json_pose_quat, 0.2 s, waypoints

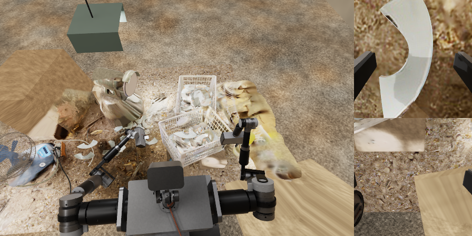R 387 -411 372, -3 1 -100, 0 -100 -1, 82. L 610 183 68, 17 -35 -92, -99 -9 -14, 61. Camera -108 -27 1576, 52 -3 -85, -7 -100 0
{"right": {"position": [0.387, -0.411, 0.372], "rotation": [0.004, -1.000, -0.003, 0.017], "gripper": 0.082}, "left": {"position": [0.610, 0.183, 0.068], "rotation": [0.072, 0.715, -0.671, 0.184], "gripper": 0.061}}

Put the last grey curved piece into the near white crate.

{"right": {"rotation": [0.004, -1.000, -0.003, 0.018]}, "left": {"position": [0.602, 0.187, 0.051], "rotation": [0.067, 0.712, -0.675, 0.184], "gripper": 0.062}}
